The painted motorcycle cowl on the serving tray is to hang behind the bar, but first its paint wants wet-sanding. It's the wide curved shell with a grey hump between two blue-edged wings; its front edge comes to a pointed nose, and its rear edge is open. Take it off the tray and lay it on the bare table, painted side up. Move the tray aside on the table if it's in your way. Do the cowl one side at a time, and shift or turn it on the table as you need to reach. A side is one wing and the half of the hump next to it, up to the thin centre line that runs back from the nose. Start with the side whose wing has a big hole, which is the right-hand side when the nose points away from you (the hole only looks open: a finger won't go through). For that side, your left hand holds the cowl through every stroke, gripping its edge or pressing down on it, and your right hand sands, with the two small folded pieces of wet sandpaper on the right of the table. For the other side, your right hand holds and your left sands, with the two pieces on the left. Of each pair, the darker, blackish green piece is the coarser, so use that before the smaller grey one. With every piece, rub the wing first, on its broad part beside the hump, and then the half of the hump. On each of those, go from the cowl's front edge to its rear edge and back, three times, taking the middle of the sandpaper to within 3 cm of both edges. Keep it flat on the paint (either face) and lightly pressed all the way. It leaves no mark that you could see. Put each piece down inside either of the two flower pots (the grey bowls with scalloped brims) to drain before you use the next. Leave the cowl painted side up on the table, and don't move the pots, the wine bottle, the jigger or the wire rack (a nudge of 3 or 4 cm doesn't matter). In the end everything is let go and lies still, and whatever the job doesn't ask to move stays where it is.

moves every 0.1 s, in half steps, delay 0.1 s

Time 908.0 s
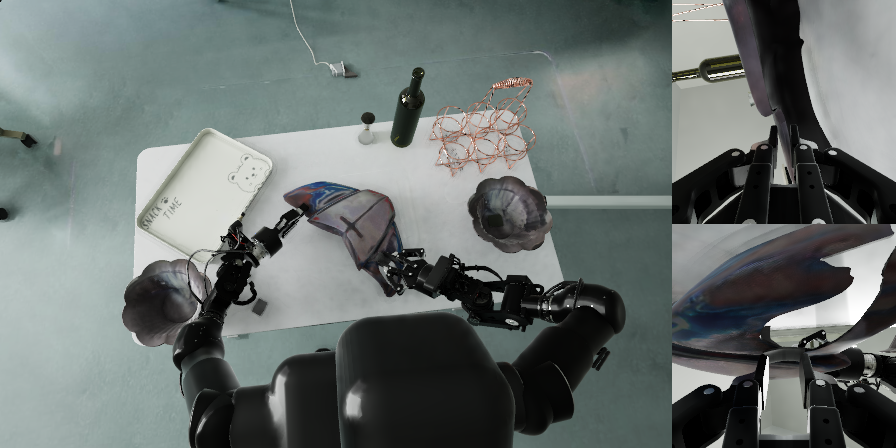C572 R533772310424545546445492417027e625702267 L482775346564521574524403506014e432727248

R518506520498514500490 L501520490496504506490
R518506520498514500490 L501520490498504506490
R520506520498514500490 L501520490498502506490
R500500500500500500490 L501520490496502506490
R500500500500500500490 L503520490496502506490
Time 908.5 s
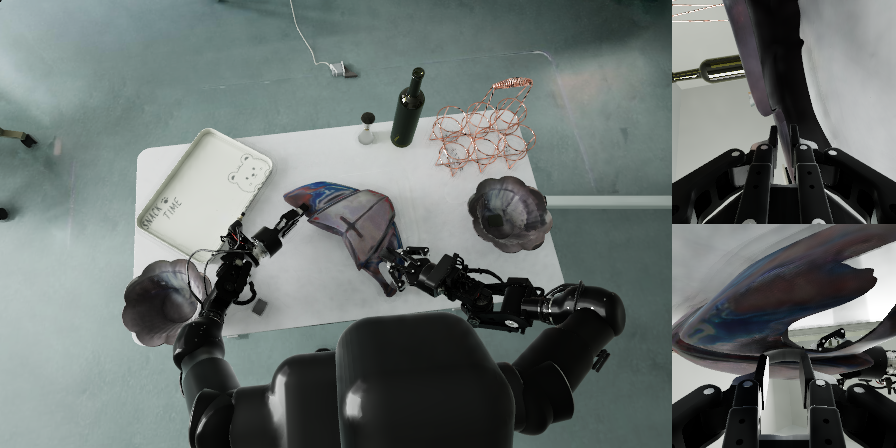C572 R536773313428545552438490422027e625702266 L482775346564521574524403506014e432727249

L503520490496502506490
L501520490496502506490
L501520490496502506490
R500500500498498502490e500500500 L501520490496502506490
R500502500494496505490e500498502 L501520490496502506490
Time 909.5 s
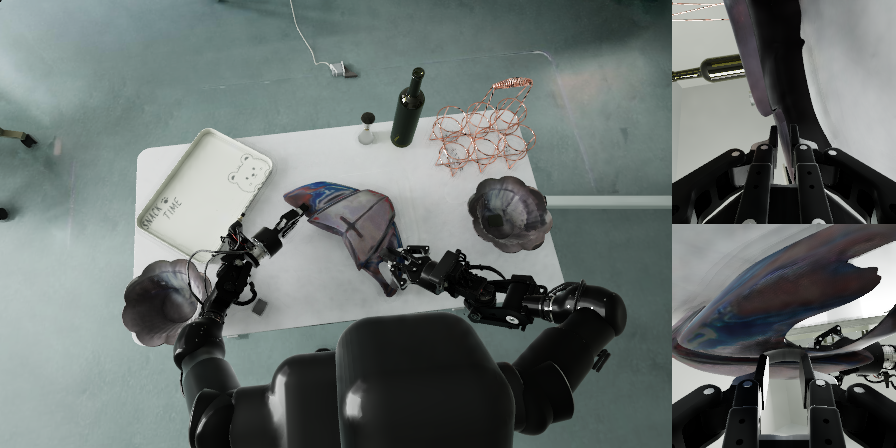C572 R536773313425544548440485421027e625702266 L482775346564520574524403506014e433727248

L501520490496504506490
L501520490496502506490
L501520490498502506490
L501520490498502506490
L503520490496502506490
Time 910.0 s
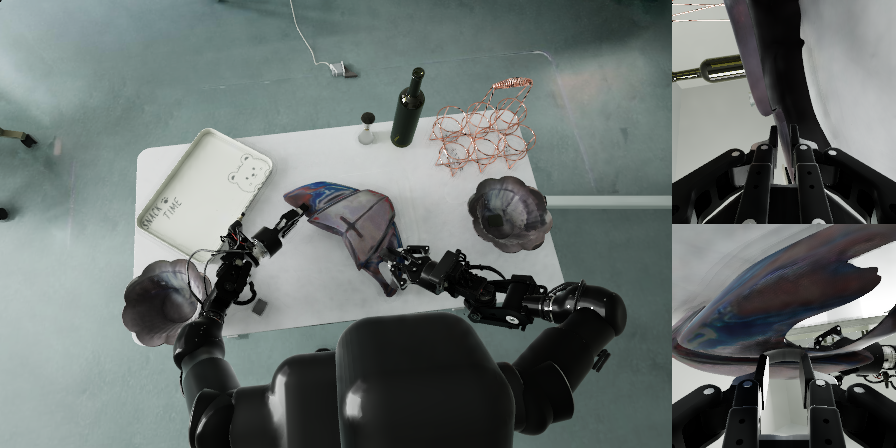C572 R536773313425544548441485421027e625702266 L482775346564520574524403506014e432727249

L503520490496502506490
L501520490496502506490
L501520490496502506490
L501520490496502506490
L501520490498502506490
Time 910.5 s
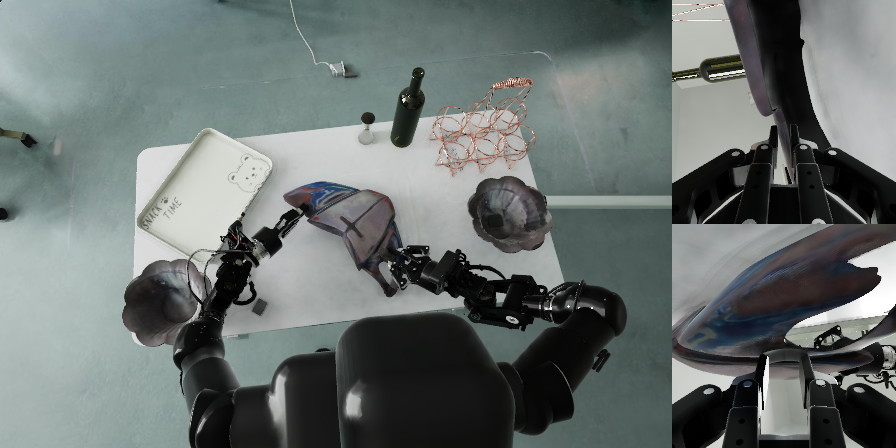C572 R536773313425544548441485421027e625702266 L482775346564521574524403506014e432727249

R504500502504504496490 L501520490498502506490
R509500507509510493490 L503520490496502506490
R513502511504514496490 L503520490496502506490
R511504513498512502490 L501520490496502506490
R513506515496512504490 L501520490496502506490
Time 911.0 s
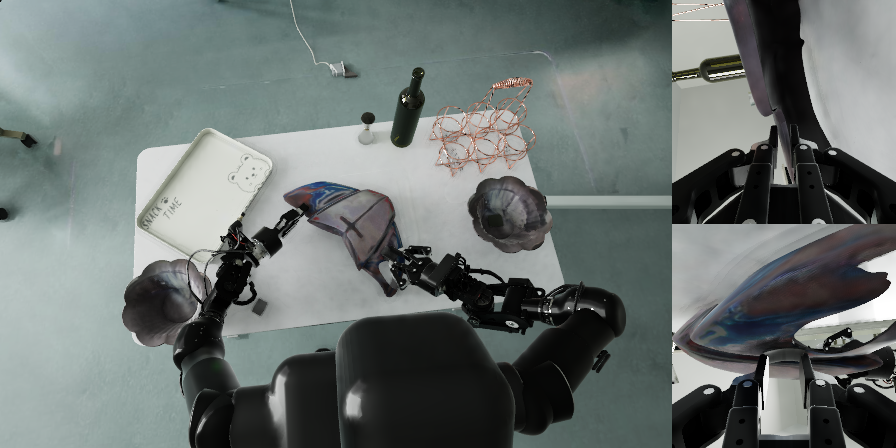C572 R537773314429545554436489424027e625703265 L482775346564521574524403506014e432727248

R519506518498514504490 L501520490496502506490
R520508520498514502490 L501520490498502506490
R500500500500500500490 L501520490498502506490
R500500500500500500490 L503520490496502506490
R493498493 L503520490496502506490
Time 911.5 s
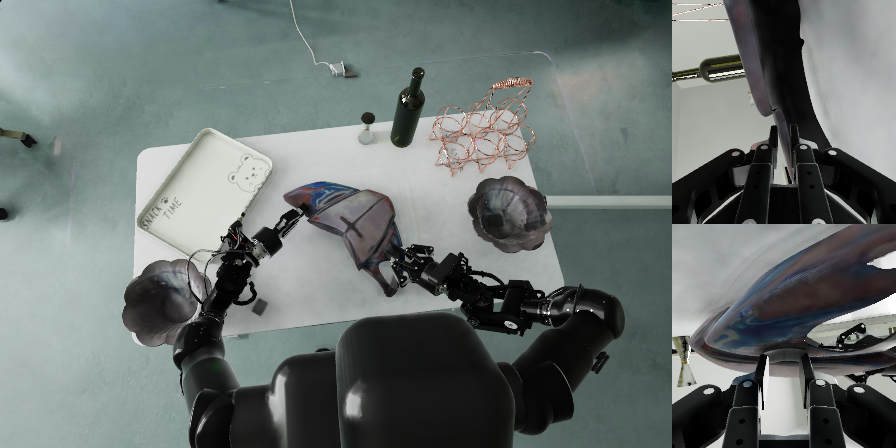C572 R539774316431544557432486428027e625704265 L482775346564521574524403506014e432727248

R493498493 L501520490496502506490
R493498493 L501520490496504506490
R493498493 L501520490498504506490
R494498496 L501520490498502506490
R496500498498496504490e500500500 L501520490496502506490
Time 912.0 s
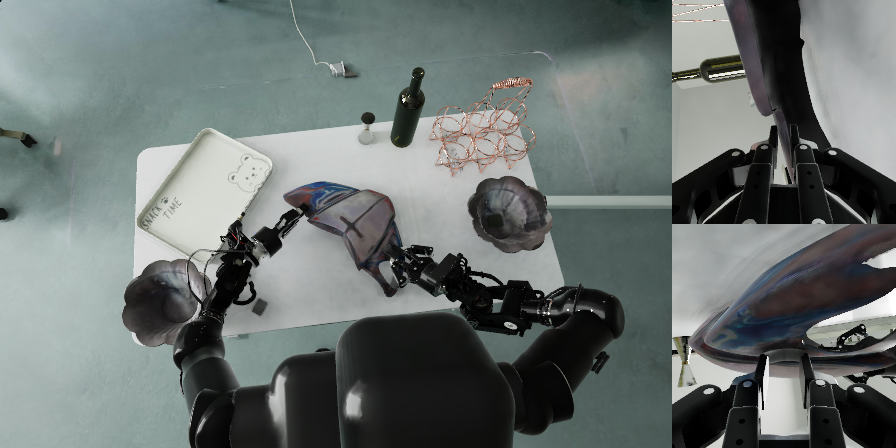C572 R539774316432545558431487429027e625703265 L482775346565521574524403506014e432727249

R500502500496492506490e502496502 L503520490496502506490
R502502502498492506490e502496502 L503520490496502506490
Re500498502 L501520490496502506490
L501520490496502506490
L501520490496502506490
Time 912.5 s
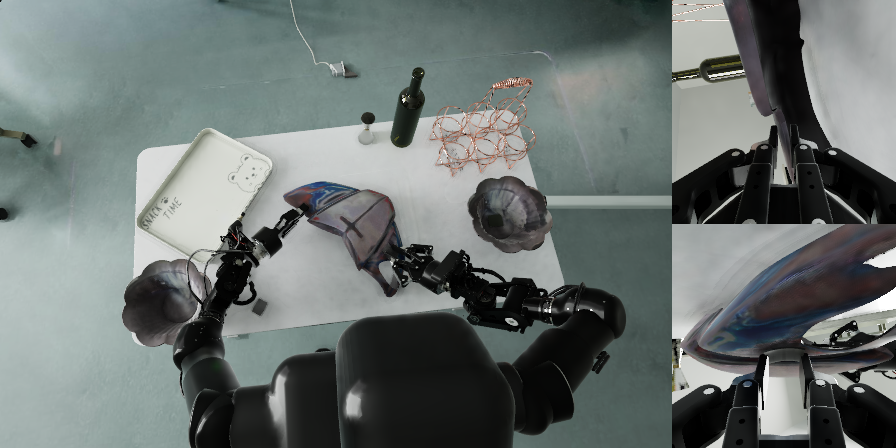C572 R539774315428543554435483426027e626703265 L482775346564521574524403506014e432727248

L503520490496502506490
L501520490496502506490
L501520490498502506490
L501520490498502506490
L503520490496502506490
L503520490496502506490
L501520490496502506490
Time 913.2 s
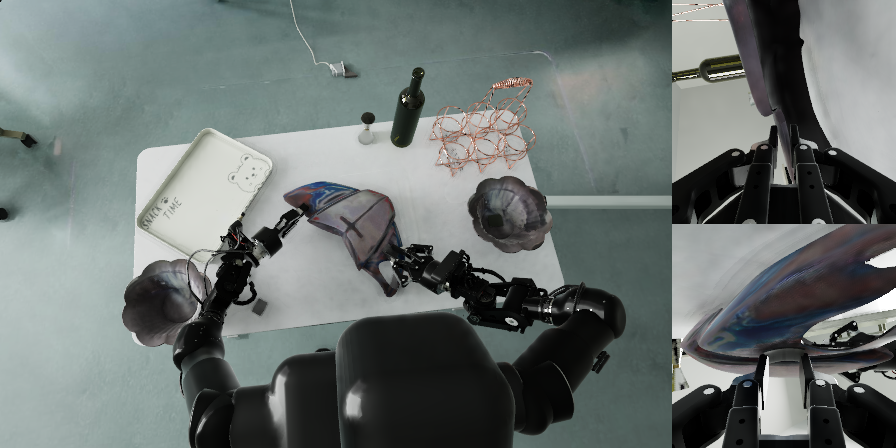C572 R539774315428543554435483426027e626703265 L482775346564521574524403506014e432727248

L501520490496502506490
L503520490498502506490
L503520490498502506490
L501520490496502506490
R508502505502506496490 L501520490496504506490
R511502509505512492490 L501520490496504506490
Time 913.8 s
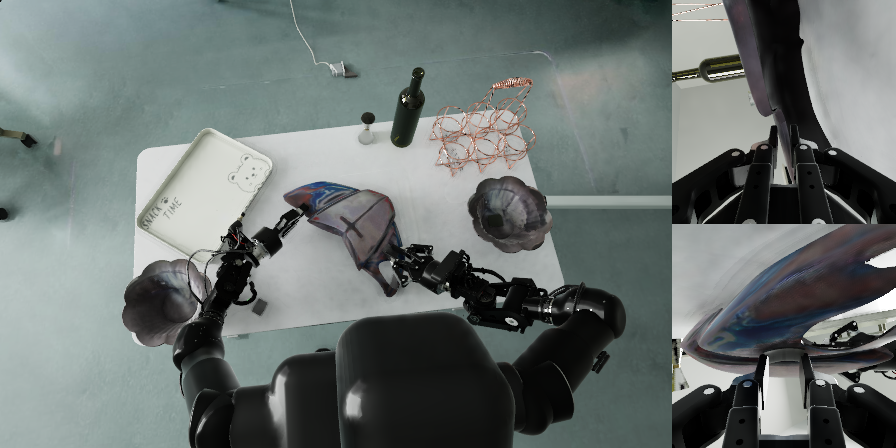C572 R539774316428544554434483426027e626703265 L482775346564521574524403506014e432727248

R515504511500514496490 L501520490496502506490
R515506513498512502490 L503520490498502506490
R519508518496512504490 L503520490498502506490
R522510520494514503490 L501520490498502506490
R524510520494514503490e506512480 L501520490496502506490
